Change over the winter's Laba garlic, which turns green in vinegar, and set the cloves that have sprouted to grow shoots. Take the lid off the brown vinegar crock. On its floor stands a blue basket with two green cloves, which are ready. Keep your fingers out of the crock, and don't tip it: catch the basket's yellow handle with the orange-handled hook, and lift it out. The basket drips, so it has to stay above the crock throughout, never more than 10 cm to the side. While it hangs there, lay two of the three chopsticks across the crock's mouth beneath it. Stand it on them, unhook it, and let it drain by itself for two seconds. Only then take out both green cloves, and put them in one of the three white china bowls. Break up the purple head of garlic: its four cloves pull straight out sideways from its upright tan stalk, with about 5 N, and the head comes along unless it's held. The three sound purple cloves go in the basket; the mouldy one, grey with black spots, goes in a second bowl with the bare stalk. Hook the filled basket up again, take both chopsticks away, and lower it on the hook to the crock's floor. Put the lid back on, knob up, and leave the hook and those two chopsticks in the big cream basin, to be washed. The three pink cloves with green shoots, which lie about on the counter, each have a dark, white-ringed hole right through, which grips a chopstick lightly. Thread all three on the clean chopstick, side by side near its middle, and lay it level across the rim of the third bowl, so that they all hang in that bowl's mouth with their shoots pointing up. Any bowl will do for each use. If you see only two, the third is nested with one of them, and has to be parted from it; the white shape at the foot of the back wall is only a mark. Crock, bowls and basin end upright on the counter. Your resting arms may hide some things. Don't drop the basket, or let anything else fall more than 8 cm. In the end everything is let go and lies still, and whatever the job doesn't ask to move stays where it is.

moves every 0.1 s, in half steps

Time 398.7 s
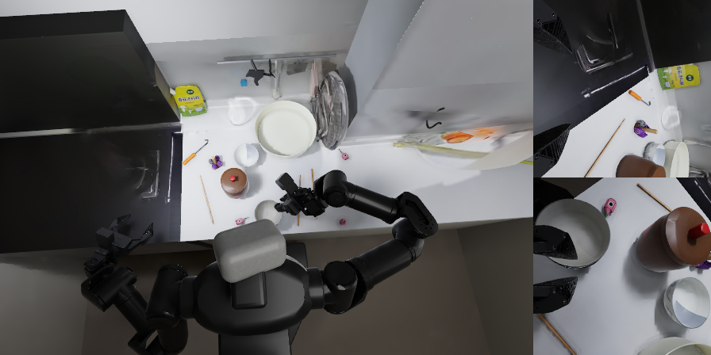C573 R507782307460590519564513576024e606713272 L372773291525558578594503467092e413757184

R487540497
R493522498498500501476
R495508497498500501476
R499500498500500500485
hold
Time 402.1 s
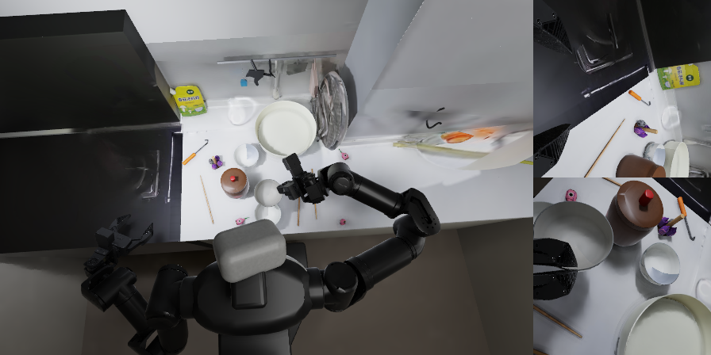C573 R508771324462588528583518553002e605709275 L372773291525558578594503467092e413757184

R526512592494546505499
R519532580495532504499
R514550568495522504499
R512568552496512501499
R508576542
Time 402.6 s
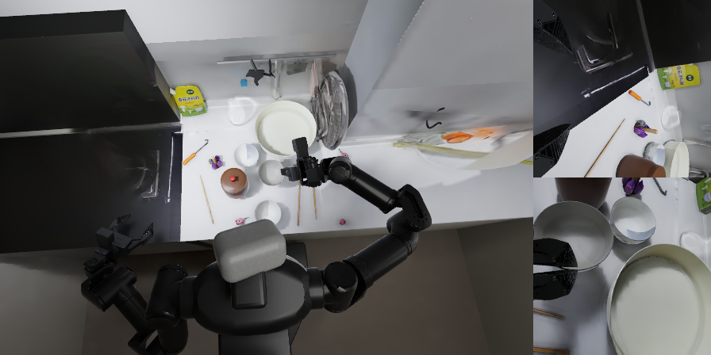C573 R512781344467588534592522533002e602713277 L372773291525558578594503467092e413757184

R504572520
R503564503
R500546497
R500532497
R499516498500500500521
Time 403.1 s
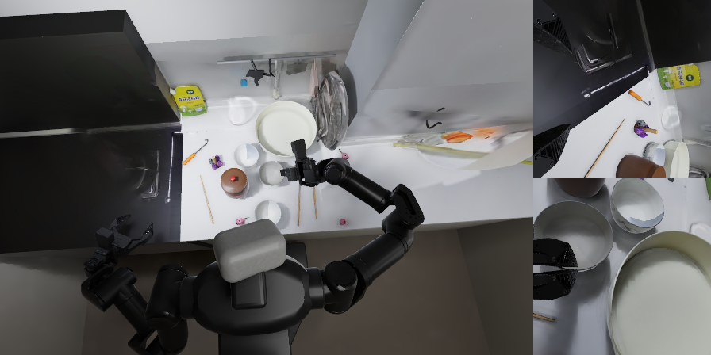C573 R512792346467588534592522533003e600717278 L372773291525558578594503467092e413757184

R502512496499500498521
R503510495497500500517
R502508496498500501506
R502508496
R505506496
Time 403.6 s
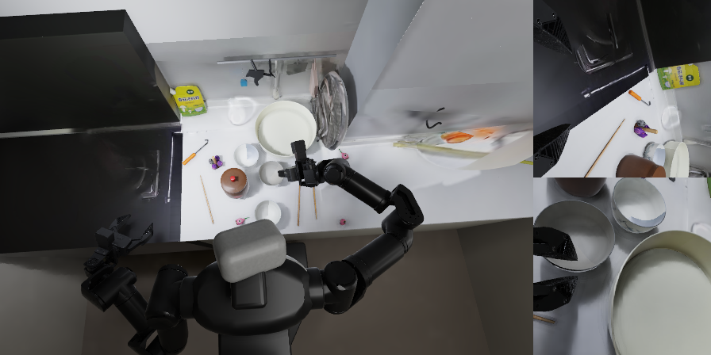C573 R512793345466588533592523533022e600718278 L372773291525558578594503467092e413757184

R503504497
hold
hold
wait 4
R506478495 L511508527498504501460
R510456490 L521518555496510501460
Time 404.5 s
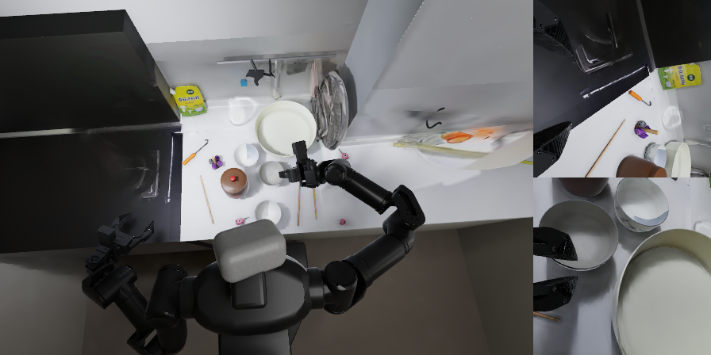C573 R514791344466589532592523532022e601717278 L373775295526559577594504465079e410758186

R483430485508482504521 L539526587496516501460
R455418480515462506520 L546532604494518502463e423500557
R417424477523442510515 L552534612493522501478e419498571
R390434479530428514505 L550534609491522502488
R375438473528420516500 L548534610493520503495
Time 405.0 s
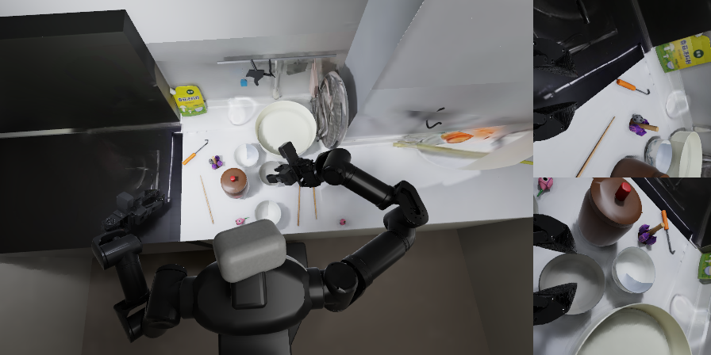C573 R495775337445580525563521574041e599712282 L383783321536564568587503451035e393758203

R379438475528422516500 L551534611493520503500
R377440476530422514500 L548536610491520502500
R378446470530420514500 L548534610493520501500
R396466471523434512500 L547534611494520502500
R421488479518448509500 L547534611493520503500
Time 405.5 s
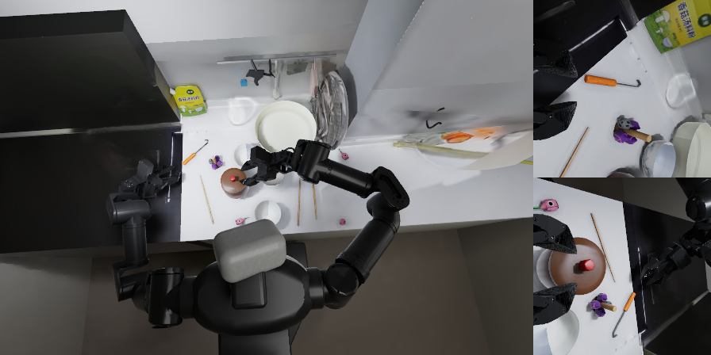C573 R468763330427568500504504600041e588712292 L394791346545568558578501438034e384756229

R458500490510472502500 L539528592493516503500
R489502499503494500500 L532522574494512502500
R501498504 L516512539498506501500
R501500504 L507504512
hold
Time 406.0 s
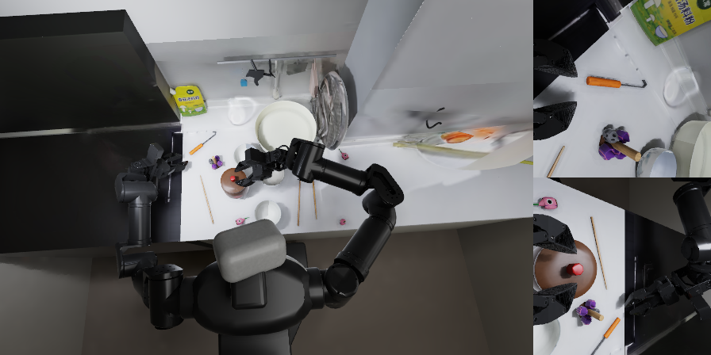C573 R462763329426567494492500600041e584712295 L400795361549570552573500431034e385752246

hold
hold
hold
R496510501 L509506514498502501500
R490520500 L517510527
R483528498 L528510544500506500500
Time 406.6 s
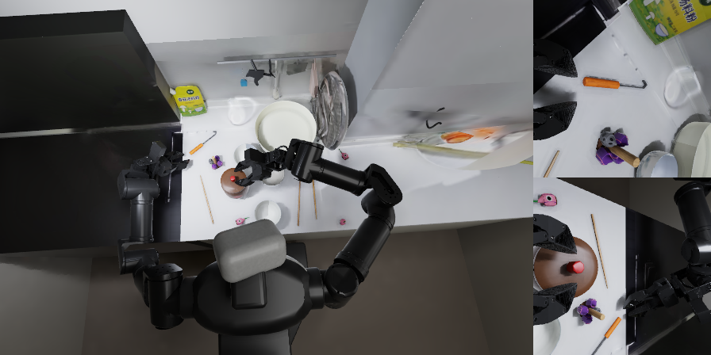C573 R461765330426567494492500600041e583713295 L402797365549571551572500431034e386752250

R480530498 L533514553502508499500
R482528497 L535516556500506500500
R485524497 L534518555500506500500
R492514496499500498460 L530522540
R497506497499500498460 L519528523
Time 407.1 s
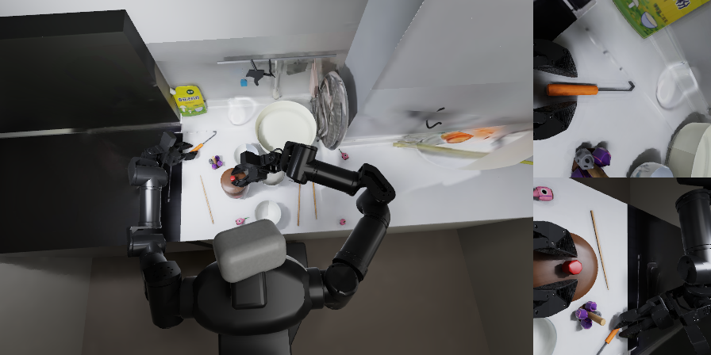C573 R458770329426567494492500600026e580716296 L409802377551570549568501427034e392749262

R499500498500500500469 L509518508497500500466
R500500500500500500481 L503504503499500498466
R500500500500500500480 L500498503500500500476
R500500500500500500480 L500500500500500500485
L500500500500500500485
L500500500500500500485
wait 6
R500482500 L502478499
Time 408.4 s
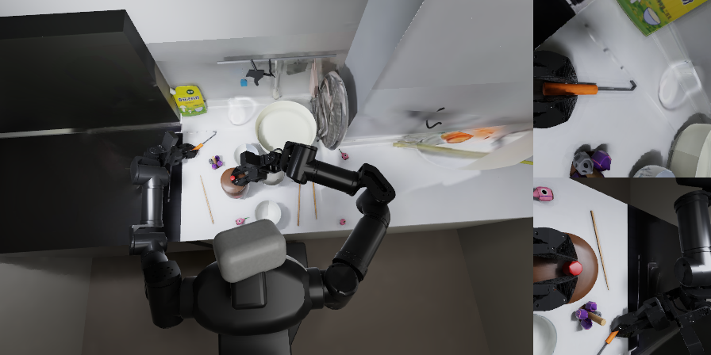C573 R458770329426567494492500600021e580716296 L410804378551571549568500427015e393749263

R500464500 L502456499501502502490
R522448505501512502490 L518422488524522514490
R546438512503524503490 L535398474543540527490
R589458518503542500490 L547398457552550535490
R617478521503554500490 L551400451554556538490
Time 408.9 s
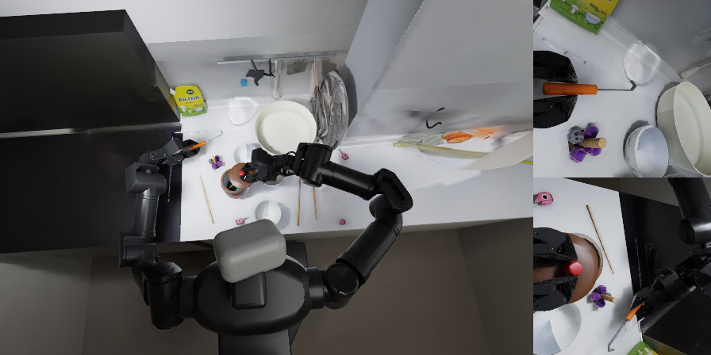C573 R468761332426567508512500599021e590712291 L417784373553566553546530417015e386750253

R633504515500550500490 L551408448554558544490
R631516512501544502490 L552408450555560546490
R627528510501538502490 L555412447552562548490
R626536509500532500490 L552418450550560552490
R626544509499528498490 L555422450550560555490
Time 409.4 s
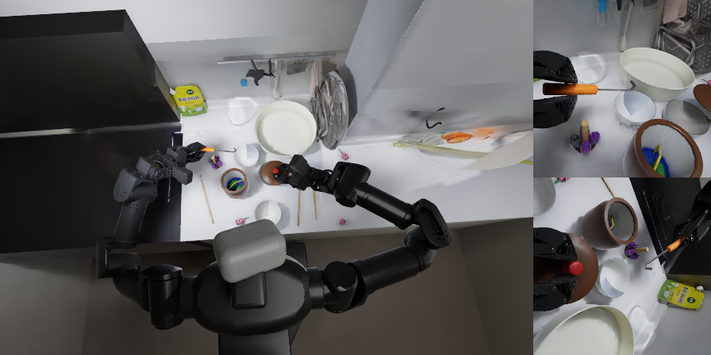C573 R506767337436566539552500586021e612705263 L433759358555563554470575441015e373741245

R626550509499526498490 L558424451548560556490
R624552507499524498490 L558430451545558559490
R626556506497524500490 L556434452545556562490
R627558508497524500490 L559438452545556562490
R629558506497522497490 L560442454543554563490
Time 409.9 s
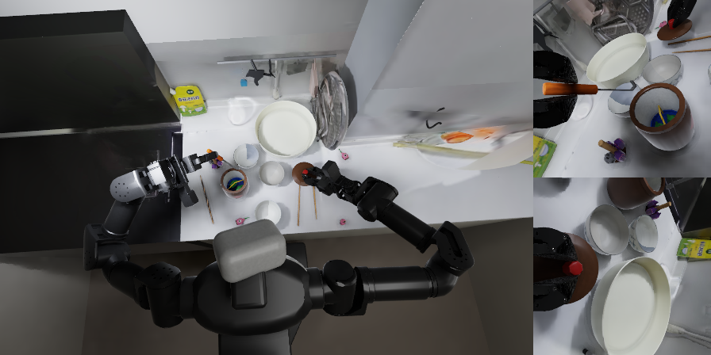C573 R538780340446566552569500572021e618697246 L447743346546571554415553502015e369730254

R627556508497522497490 L560452454544550564490
R627556510499524498490 L563458451544548564490
R627558510499524498490 L557468456535540556490
R627560508497522500490 L548476467528532544490
R578556504499512498490 L528488480516518523490
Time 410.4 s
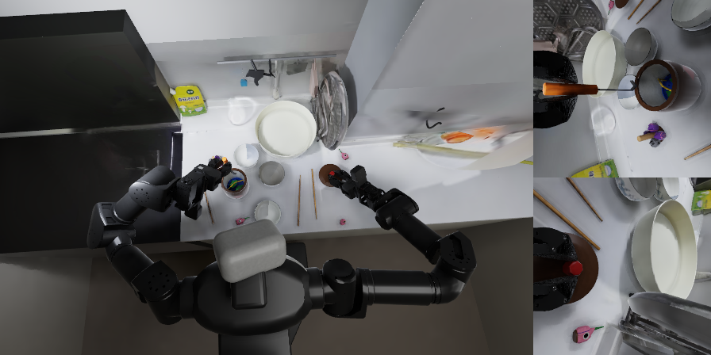C573 R569794343457567561582499558021e619694241 L459735336531571563409502542015e374722269

R530556499 L512496493505506506490
R494530499500500503517
R497510500498500501517
R501500502500500500514
R500498503500500500506
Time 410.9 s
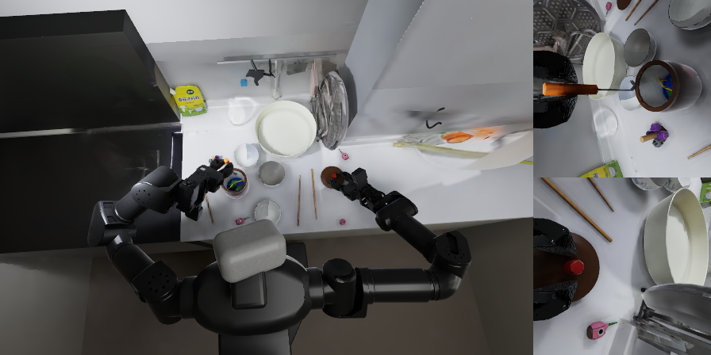C573 R570799343458567561582500557036e619696242 L460735335531571564410500543015e375722269

hold
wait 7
R507484489 L482524500500514500490
R512466480 L464550501500526500490
R502454458502510499488 L457570504497518500490
R484450436503520500488 L468578502499512498490
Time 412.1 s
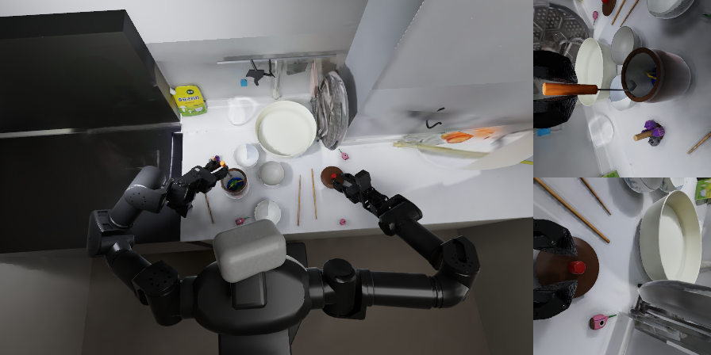C573 R571792338462567564585499552031e619691237 L455746336539571559417499556016e373727263

R458464410503526503491 L486580496499506498490
R448480398500532503500 L496576495e500540456
R436502390498534504500 L513552487e490514469
R437514394498534504500 L519532479
R437536391497532505500 L525512477
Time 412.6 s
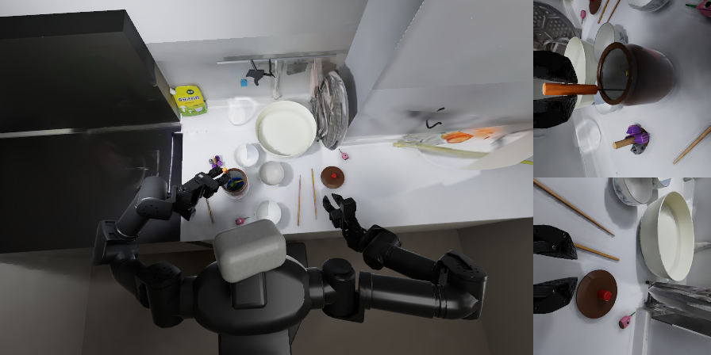C573 R560789315484563576597497523025e618686230 L456759334540571558418500557016e373735255

R438548395498532504500 L526500479
R448550408495526504500 L517484489e492480509
R455542426494520505500 L506472498e486470511
R478524461497510503500 L496464501
R489512483 L498460501
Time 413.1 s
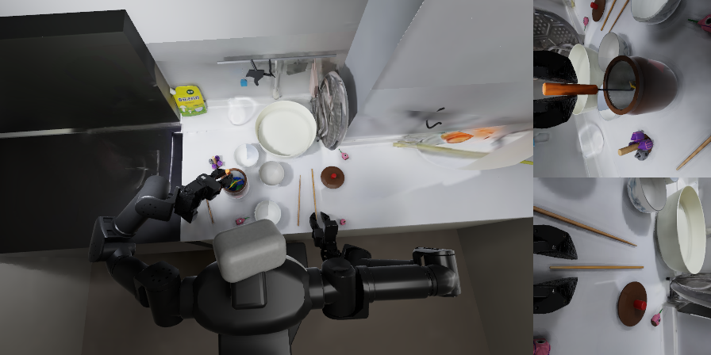C573 R550797300496564577600500505025e619703239 L459753332541571558418500558016e372730258

R502502496 L498452504
L498444504
L498440504
L498440504
L498440504
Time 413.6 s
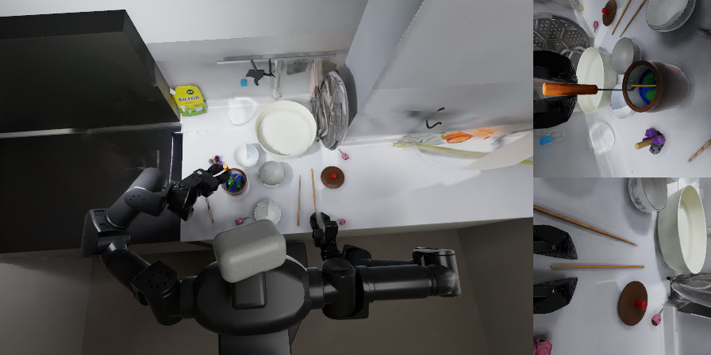C573 R550797299496564577600500505025e619703239 L459739331541571557418500558016e371721264

L498440504
L498440504
L498440504
L498440504
L498440504
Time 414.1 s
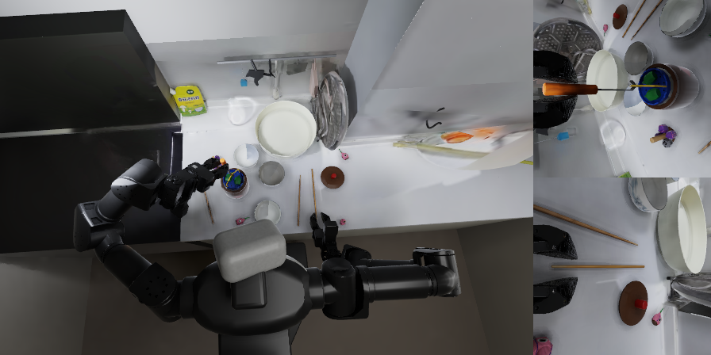C573 R550797299496564577600500505025e619703239 L458725332541571558418500558016e371711269

L498450504
L500458503
L501478502
L501492502
hold
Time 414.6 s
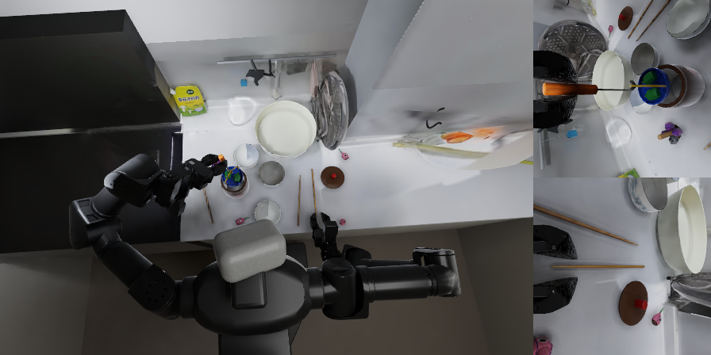C573 R550797299496564577600500505025e618704239 L458718332540571558418500557016e371706271

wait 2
R498510507 L497500500500490500490
R497518513 L497500500500478500490
R495524519 L499502493500470500490
R495524525 L501502492500462500490
R497522525 L501504492500468500490
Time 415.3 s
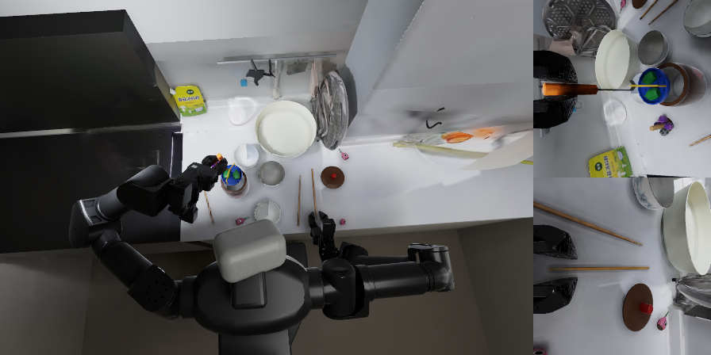C573 R550802302496565576600500505025e618708242 L457718332524570567406501533016e371706271

R500520523 L505504491500478500490
R500510516501500502475 L503502495500488500490e498480501
R499504506500500500475 L506502495e493478495
R501502502499500498485 L496500501
hold
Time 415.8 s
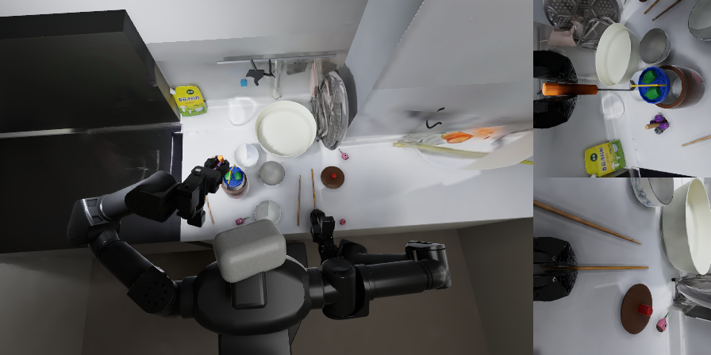C573 R549804304496564577600500505004e617710243 L458718331519571568403501526016e371704272

hold
hold
hold
hold
hold
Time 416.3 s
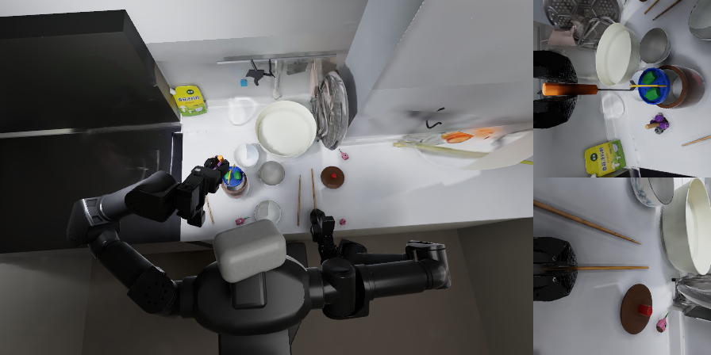C573 R549804305496564577600500505004e617709243 L458718331519571568403501526016e371704272

hold
hold
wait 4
R500480500
R500458500
R482416512501490502497
